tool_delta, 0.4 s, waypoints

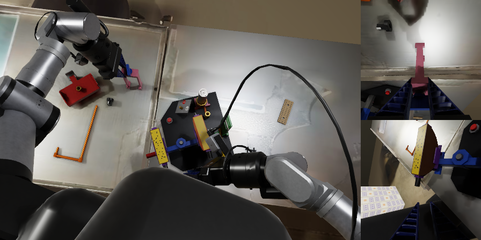R 23 805 44, -80 60 6, 57 72 40, 22. L -198 881 396, 24 97 -3, 12 0 99, 28. Camera 973, 0 97 25, 100 0 0

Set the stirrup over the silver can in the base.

R500500500500500500499 L474500471500500500472
